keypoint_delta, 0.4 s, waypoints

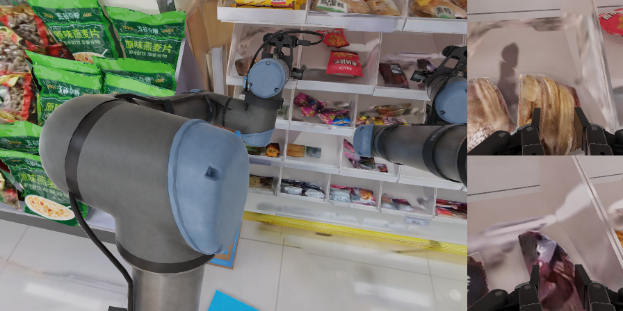R 544 577 612, 40 48 78, 89 0 -46, 35. L 109 574 668, 22 59 77, 96 0 -28, 34. Camera 609, -5 84 53, 100 6 0

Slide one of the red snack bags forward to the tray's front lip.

R495471481507488504499487508 L497465484504499500495499502
